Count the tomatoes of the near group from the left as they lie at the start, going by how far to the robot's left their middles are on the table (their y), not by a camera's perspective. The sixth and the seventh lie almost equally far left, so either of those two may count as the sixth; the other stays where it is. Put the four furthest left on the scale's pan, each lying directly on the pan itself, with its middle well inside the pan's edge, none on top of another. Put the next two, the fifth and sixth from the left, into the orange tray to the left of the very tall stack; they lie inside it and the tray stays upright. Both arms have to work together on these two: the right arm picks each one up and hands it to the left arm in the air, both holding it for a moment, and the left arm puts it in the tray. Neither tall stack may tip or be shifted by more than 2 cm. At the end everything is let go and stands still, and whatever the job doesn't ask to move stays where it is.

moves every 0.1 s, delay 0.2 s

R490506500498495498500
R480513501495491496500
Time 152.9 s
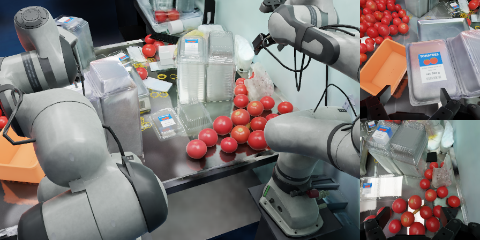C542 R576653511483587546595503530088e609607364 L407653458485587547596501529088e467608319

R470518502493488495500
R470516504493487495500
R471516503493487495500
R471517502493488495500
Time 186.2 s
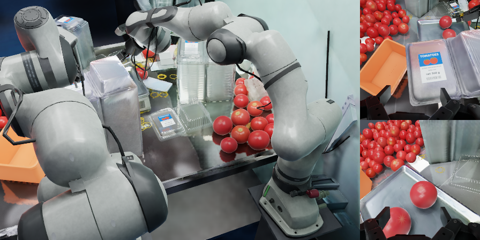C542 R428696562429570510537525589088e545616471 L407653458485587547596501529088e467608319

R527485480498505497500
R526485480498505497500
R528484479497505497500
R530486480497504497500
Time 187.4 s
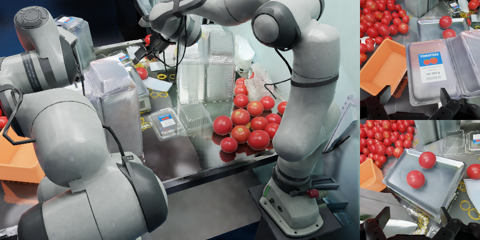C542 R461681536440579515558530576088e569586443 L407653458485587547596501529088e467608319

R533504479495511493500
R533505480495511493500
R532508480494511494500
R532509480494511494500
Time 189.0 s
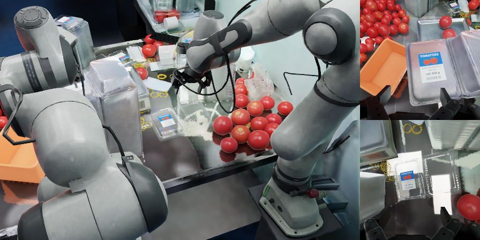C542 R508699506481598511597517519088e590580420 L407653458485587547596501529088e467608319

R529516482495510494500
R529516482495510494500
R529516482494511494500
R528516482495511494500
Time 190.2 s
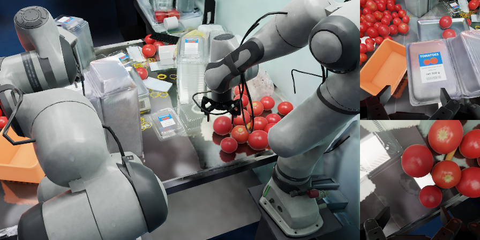C542 R538718486505600493597493477088e591581414 L407653458485587547596501529088e467608319

R511509494498504498500
R506508496
R505509496
R504510496
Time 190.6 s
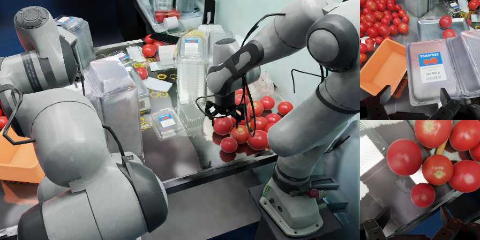C542 R543721484509599489595489472088e591581414 L407653458485587547596501529088e467608319

R504508497
R503507498
R503507498
R503508497499501500500
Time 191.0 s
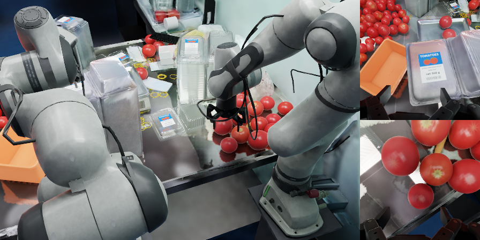C542 R544724483509599489595489472088e590580416 L407653458485587547596501529088e467608319

R503505498
R502502499
hold
hold
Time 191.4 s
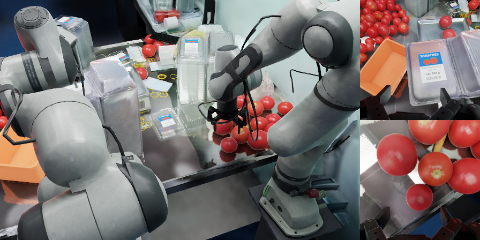C542 R545726482509599489595488472088e589580417 L407653458485587547596501529088e467608319

hold
R504510498
R506519497
R506526497
R504525499
R503522499
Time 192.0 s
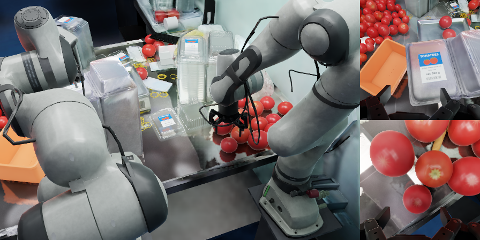C542 R547733481509599488595488471088e587580422 L407653458485587547596501529088e467608319

R503522499
R502521498
R501519499
R501513499
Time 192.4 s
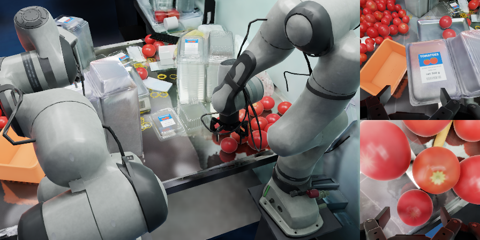C542 R548741480508599488595488471088e582581431 L407653458485587547596501529088e467608319

R501510499
R500505500
R500502500
R500500500500500500460
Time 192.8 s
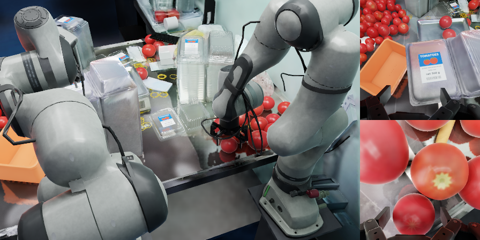C542 R548745480508599488595489471088e579582436 L407653458485587547596501529088e467608319

R500500500500500500460
R500500500500500500460
R500500500500500500460
R500500500500500500460
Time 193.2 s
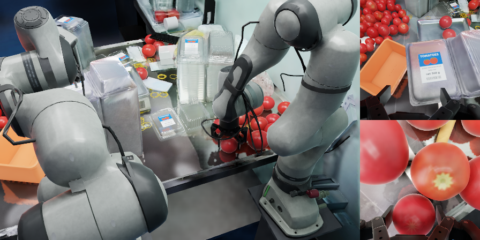C542 R548745480508599488595489471066e579582437 L407653458485587547596501529088e467608319

R500500500500500500460
R499490499500500500460
R498479498500500500460
R497459497500500500460
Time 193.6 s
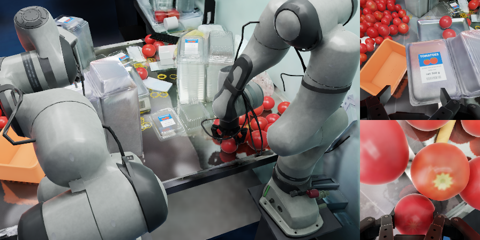C542 R548745480508599488595489471056e580582434 L407653458485587547596501529088e467608319

R498449496
R499446496
R500449497
R499471499
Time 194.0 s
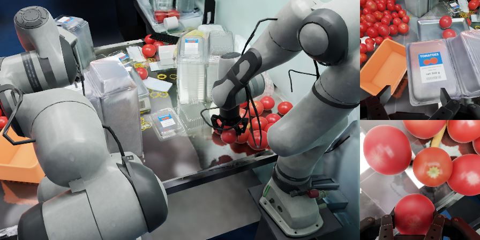C542 R548726479509599489595489471056e590581416 L407653458485587547596501529088e467608319

R499491499
R500505499
R499502500
R499498501
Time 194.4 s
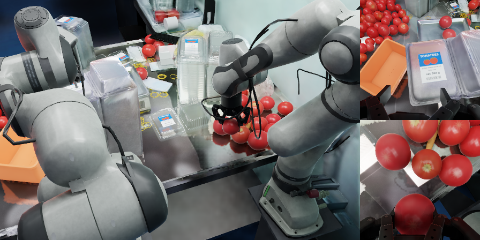C542 R548720479509599488595488471056e595582406 L407653458485587547596501529088e467608319

R499498500
hold
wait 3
R485485507500495501490
R470472515500489502490
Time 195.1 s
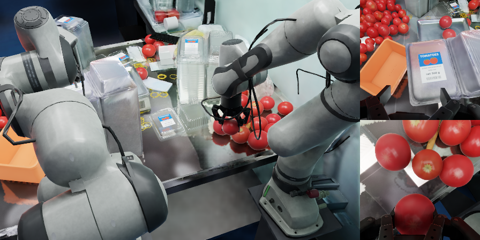C542 R547719479509599489595488471056e595582407 L407653458485587547596501529088e467608319

R460462520500486503490
R463465520500486502490
R467471519500487502490
R469472517500488502490
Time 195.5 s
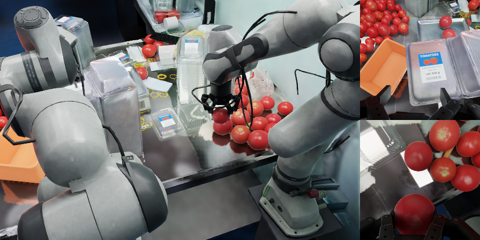C542 R535708485506599491599492487056e595581408 L407653458485587547596501529088e467608319

R472476516499490502490
R474480516500491501490
R474482516500491501490
R473483516500491501490
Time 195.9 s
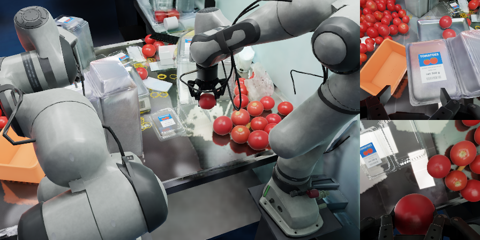C542 R522695493504600492600496505056e591581415 L407653458485587547596501529088e467608319

R474484517500491501490
R473486518500491501490
R472489519500491501490
R472490519500491502490
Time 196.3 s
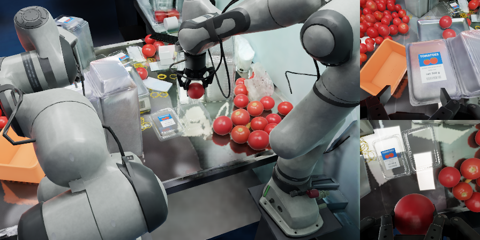C542 R512689498503600493598498517056e587580421 L407653458485587547596501529088e467608319

R471491520500491502490
R472493520500491501490
R471495520500489502490
R471498521500488503490
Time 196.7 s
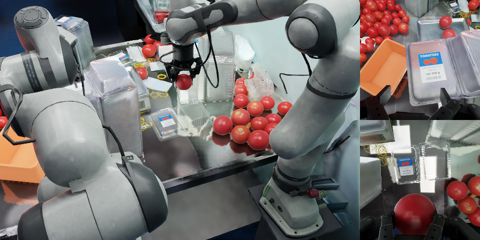C542 R499685507501600493595502532056e580581431 L407653458485587547596501529088e467608319

R472500522499487504490
R470501522499486504490
R470503522499485504490
R470504522500485504490
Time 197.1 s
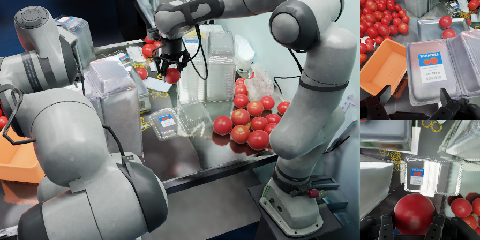C542 R487684516497600493586507550056e573584440 L407653458485587547596501529088e467608319

R471507522499485504490
R472509522499485504490
R473511522499486505490
R473511522499486505490
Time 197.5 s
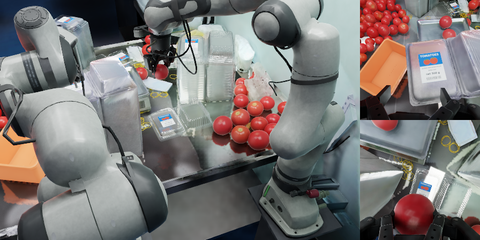C542 R477686523493599491574511566056e566589449 L407653458485587547596501529088e467608319

R473512522500485505490
R473514522499485504490
R475516522499485504490
R476516522499485504490
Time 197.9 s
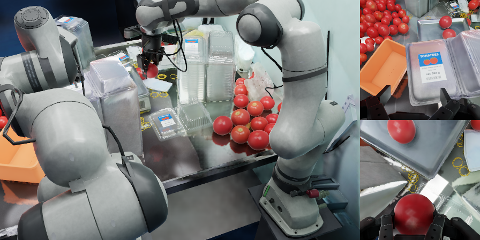C542 R465692533488599488555516582056e558598461 L407653458485587547596501529088e467608319

R475516522500486505490
R475516521500486504490
R476517521500485504490
R477519520499485504490
